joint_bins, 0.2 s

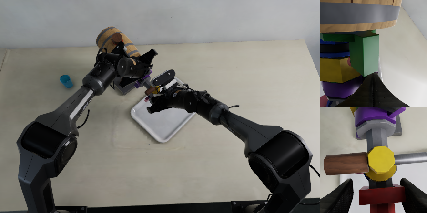R joints 33 111 -69 31 16 -29, 399 -7 130, 49 48 -73, 60 -79 -11, 58. L joints -25 120 -100 -14 40 -53, 480 33 174, 47 -37 -80, 42 -70 57, 0. Camera 2 -4 857, 44 -1 -90, -3 -100 0

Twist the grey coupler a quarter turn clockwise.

128 127 128 128 129 128 148 128 127 129 128 128 128 0
